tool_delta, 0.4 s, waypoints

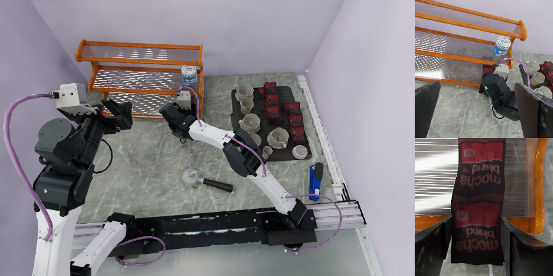R -104 912 585, 4 51 86, 100 0 -5, 57. L -253 514 359, 8 8 99, 97 -24 -6, 88. Camera 957, 0 89 45, 100 0 0

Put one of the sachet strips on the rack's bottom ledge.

R497503500499500499482 L500500500
